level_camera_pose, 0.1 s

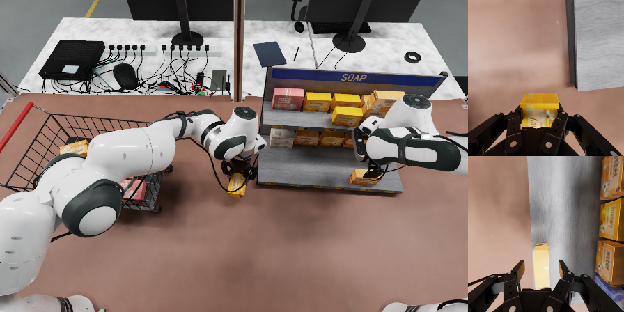R 494 870 501, 0 100 0, 8 0 100, 68. L 20 944 485, -4 99 -13, 98 1 -22, 58. Camera 1011, 0 84 54, 100 0 0
R623717375500600500508500600068 L505736371496599487598501478058

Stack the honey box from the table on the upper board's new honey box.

R624717375500600500508499600068 L498721367495598482597500477017
